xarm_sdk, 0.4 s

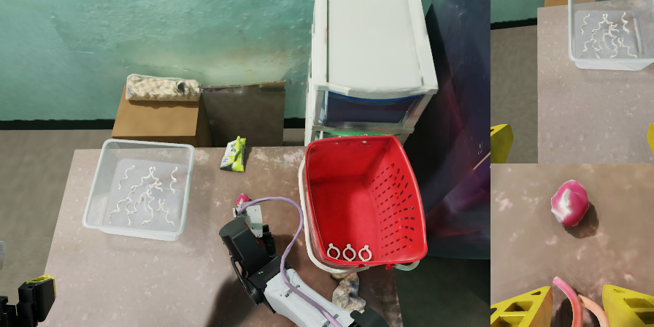R 405 -24 26, 67 5 -74, 14 -99 5, 35. L 250 350 284, 66 -5 -75, -7 -100 1, 94. Camera 153 -1 864, 46 -2 -89, -1 -100 1
right.set_servo_cartesian([405.4, -24.2, 26.4, 176.1, -42.0, 10.4])
right.set_gripper_position(313)
left.set_servo_cartesian([249.7, 350.2, 284.4, 179.6, -41.5, -3.7])
left.set_gripper_position(844)

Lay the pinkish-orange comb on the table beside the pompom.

right.set_servo_cartesian([414.8, -13.2, 14.7, 179.3, -45.5, 8.3])
right.set_gripper_position(270)
left.set_servo_cartesian([249.7, 350.2, 284.5, 179.6, -41.5, -3.7])
left.set_gripper_position(846)
